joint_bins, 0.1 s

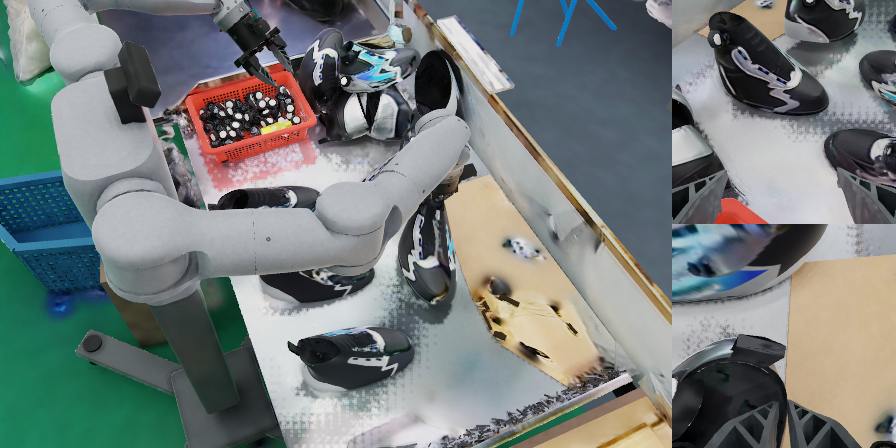R joints -7 -76 -12 -49 29 36 49, 594 -48 136, 26 15 -95, 96 -16 23, 3. L joints -6 12 18 -102 -52 12 -55, 364 337 243, 42 -61 -67, -83 -56 0, 57. Camera 67 -703 1146, 23 54 -81, 92 -38 0

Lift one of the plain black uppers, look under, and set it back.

130 134 126 129 127 122 132 0 128 128 128 128 128 128 128 178
